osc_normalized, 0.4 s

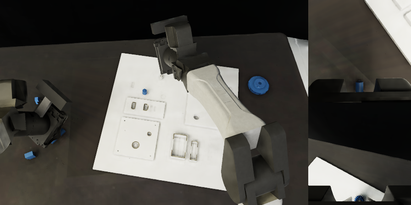R 606 -93 41, 71 18 -68, 25 -97 0, 26. L 404 239 19, 33 -33 -88, -71 -70 0, 11. Camera 154 -14 735, 42 -4 -91, -7 -100 1

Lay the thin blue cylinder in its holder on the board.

[-0.122, -0.284, 0.151, 0.003, 0.036, -0.127, -0.43, -0.071, -0.345, 0.132, -0.002, 0.005, 0.120, 0.88]
